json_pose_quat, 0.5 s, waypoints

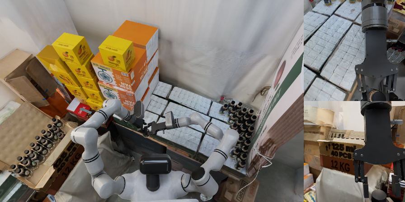R 338 33 213, 0 92 -39, 100 0 0, 33. L 340 46 246, 1 -47 -88, -100 -1 -1, 46. Camera -141 -12 1303, 54 1 -84, -3 -100 -2
{"right": {"position": [0.338, 0.033, 0.213], "rotation": [0.390, -0.590, -0.591, -0.388], "gripper": 0.033}, "left": {"position": [0.340, 0.046, 0.246], "rotation": [0.168, 0.688, -0.685, 0.174], "gripper": 0.046}}

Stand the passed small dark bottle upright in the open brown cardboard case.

{"right": {"position": [0.337, 0.033, 0.213], "gripper": 0.000}, "left": {"position": [0.339, 0.042, 0.238], "rotation": [0.172, 0.688, -0.684, 0.170], "gripper": 0.000}}
